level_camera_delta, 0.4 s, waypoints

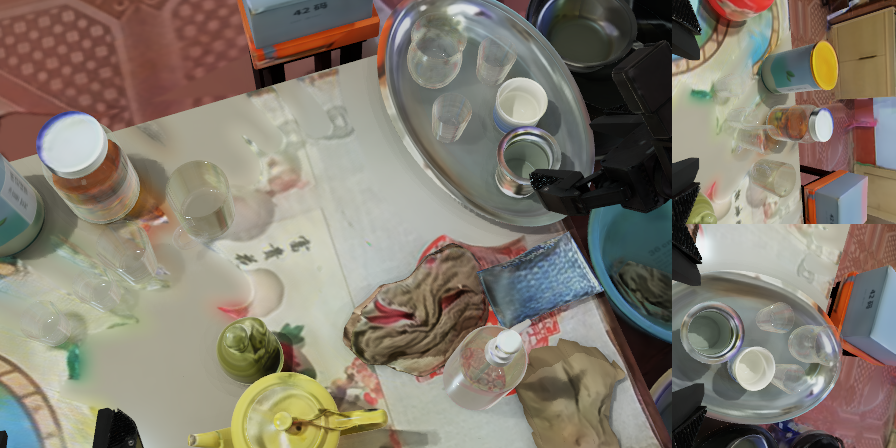R 246 842 392, -42 77 49, 76 0 65, 82. L -255 770 93, -18 61 77, 98 2 22, 82. Camera 977, 0 94 34, 100 0 0

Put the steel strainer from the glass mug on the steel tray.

R499501498500500500501
